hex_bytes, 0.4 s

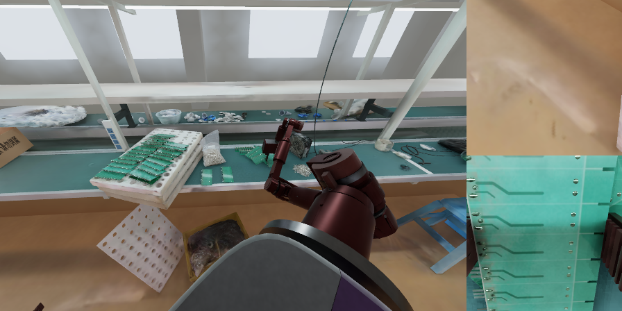R 257 626 821, -8 98 16, 100 7 3, 59. L -732 761 86, -56 63 54, 68 -2 73, 92. Base. Head -46 34. Camera 646, 0 58 81, 100 0 0

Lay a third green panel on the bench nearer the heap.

8037FB6937FD7EC80871A800800800800800800003800800800800800
